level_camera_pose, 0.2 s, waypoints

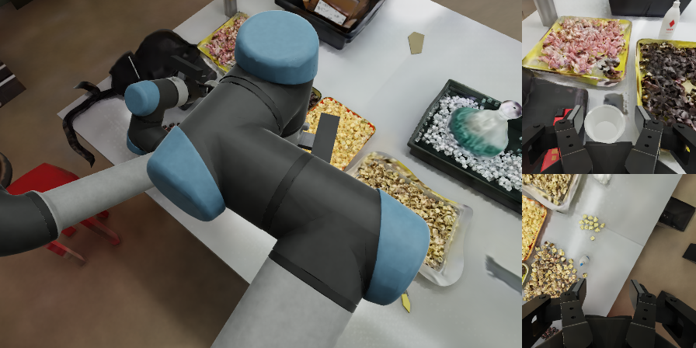R 16 502 238, 0 100 0, -28 0 -96, 50. L -146 777 702, 47 57 67, 82 -1 -57, 60. Camera 822, 0 89 46, 100 0 0
R504625309500600500472500404050 L464694425547557567582499443060

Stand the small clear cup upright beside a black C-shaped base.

L463694426547557567582500443060
